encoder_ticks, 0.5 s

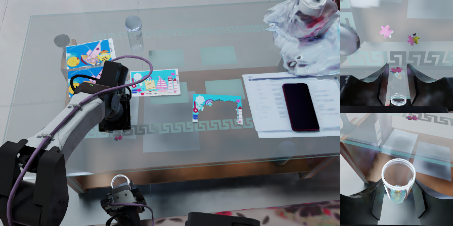R joints 79 143 74 52 63 14, 245 176 -41, 96 25 -14, 26 -96 4, 51. L joints -18 115 86 -43 -6 -16, 403 181 24, 34 1 -94, 0 -100 -1, 34. Camera 12 49 794, 49 -3 -87, -7 -100 -1
2946,3679,2889,2637,2764,2202,51,1848,3355,3027,1564,1976,1862,34

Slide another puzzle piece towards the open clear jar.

2947,3678,2890,2652,2763,2199,39,1848,3355,3027,1564,1976,1862,35
